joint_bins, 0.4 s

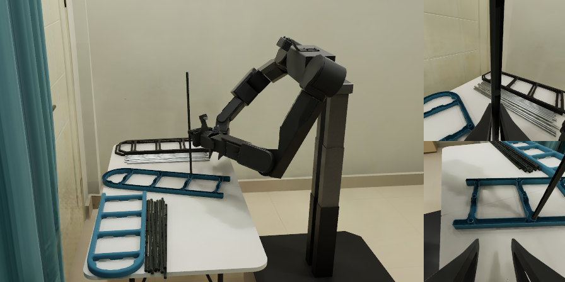R joints -29 57 73 -73 -27 34 -30, 338 -266 86, 30 84 -44, 94 -34 0, 40. L joints 28 0 -59 74 25 2 1, 451 -199 234, 60 -80 1, -80 -60 4, 9. Camera 560 1785 917, -10 -93 -34, -99 10 0

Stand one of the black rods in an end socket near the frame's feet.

128 128 128 128 128 128 128 102 130 129 117 123 125 135 132 0
